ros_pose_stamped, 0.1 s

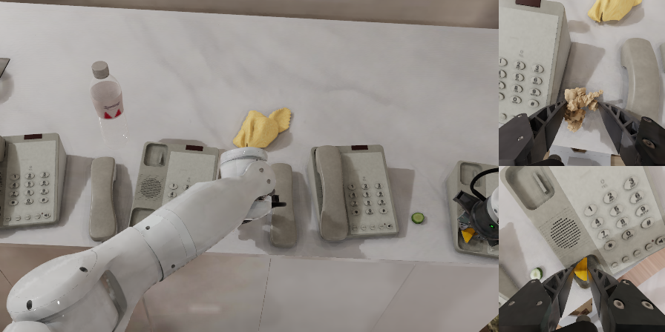R 531 -492 36, 28 -5 -96, -66 -73 -15, 20. L 573 -13 36, 41 3 -91, 6 -100 0, 46. Camera 24 16 862, 63 -5 -77, -3 -100 5
right_pose: {position: {x: 0.5309, y: -0.4920, z: 0.0356}, orientation: {x: -0.920, y: 0.364, z: -0.142, w: 0.027}}
right_gripper: {position: 0.0203}
left_pose: {position: {x: 0.5734, y: -0.0131, z: 0.0365}, orientation: {x: -0.977, y: -0.032, z: -0.209, w: 0.007}}
left_gripper: {position: 0.0465}

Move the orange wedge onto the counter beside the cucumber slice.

right_pose: {position: {x: 0.5280, y: -0.4883, z: 0.0459}, orientation: {x: -0.921, y: 0.363, z: -0.140, w: 0.029}}
right_gripper: {position: 0.0183}
left_pose: {position: {x: 0.5726, y: -0.0123, z: 0.0248}, orientation: {x: -0.977, y: -0.031, z: -0.210, w: 0.009}}
left_gripper: {position: 0.0599}
